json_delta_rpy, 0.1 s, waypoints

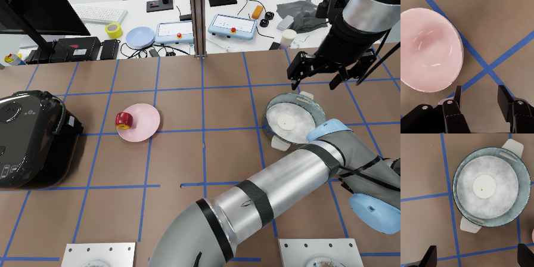R 503 -294 335, 2 -7 -100, -12 -99 7, 88. L 315 -487 98, 16 -14 -98, -72 66 -22, 44. Camera 224 -14 694, 41 3 -91, -3 -100 -5

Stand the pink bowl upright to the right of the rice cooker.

{"left": {"position": {"x": 4.2, "y": -30.1, "z": -5.0}, "rotation": {"roll": 0.0, "pitch": 0.0, "yaw": -16.6}}}
